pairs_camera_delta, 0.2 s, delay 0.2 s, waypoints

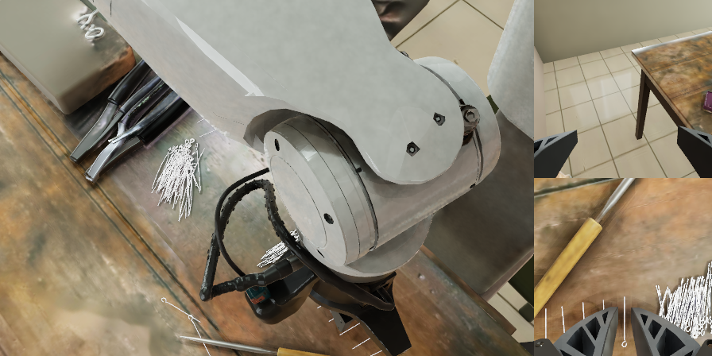R 63 100 539, 0 45 89, -50 -77 39, 10. L 331 312 121, -77 51 39, -34 -84 43, 90. Camera 538, 0 -45 -89

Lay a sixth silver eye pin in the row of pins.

R: position x=-3 y=-13 z=-13 rotation rx=-0.1 ry=+0.1 rz=+0.1 grip=-1
